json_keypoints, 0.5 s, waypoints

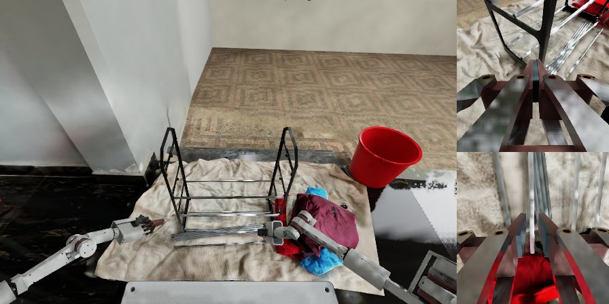R 558 -152 74, 41 17 -90, 91 -4 41, 16. L 554 294 184, 54 -56 -63, -72 -69 0, 0. Base. Camera 113 1 1051, 71 0 -71, 0 -100 0
{"right": {"points": [509.0, -172.4, 182.1, 541.4, -151.2, 67.0, 574.5, -152.5, 81.9]}, "left": {"points": [489.9, 361.5, 259.5, 547.1, 287.6, 183.6, 561.6, 301.4, 183.6]}, "base": [0.0, 0.0, 0.000]}

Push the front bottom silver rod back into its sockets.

{"right": {"points": [511.7, -180.5, 173.2, 545.0, -159.6, 58.3, 578.6, -161.5, 73.7]}, "left": {"points": [490.0, 361.5, 259.5, 547.1, 287.4, 183.6, 561.5, 301.3, 183.6]}}
